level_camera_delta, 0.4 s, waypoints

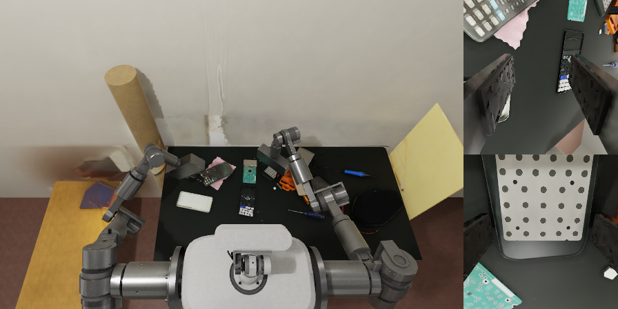R 218 1291 702, 3 100 5, 75 1 -66, 76. L -108 1190 613, 65 76 0, 76 -65 -2, 41. Camera 1316, 1 85 53, 100 -1 0

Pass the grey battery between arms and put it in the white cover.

R510470485498480501463 L498501501500500500499
